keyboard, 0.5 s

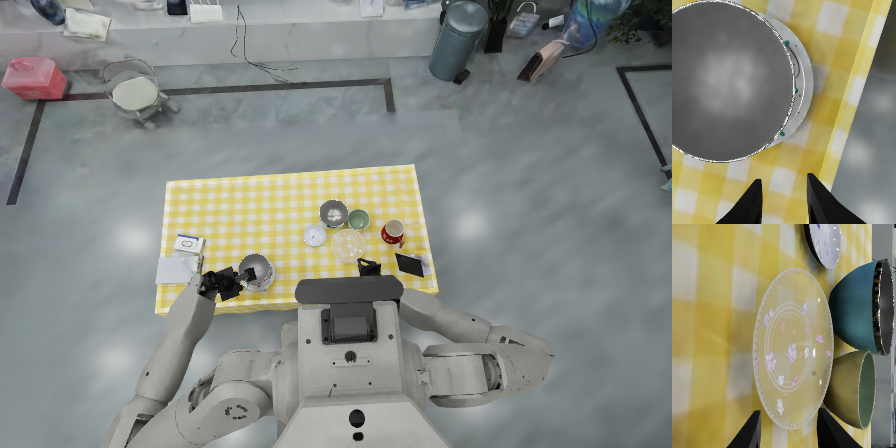R 106 1304 326, -48 51 72, -4 -83 56, 29. L -340 1226 229, 22 96 17, 33 9 -94, 24. Camera 1361, 1 94 35, 100 -1 0

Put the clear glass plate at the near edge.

R> a11 f14 s4 i3 q6 l6 x3
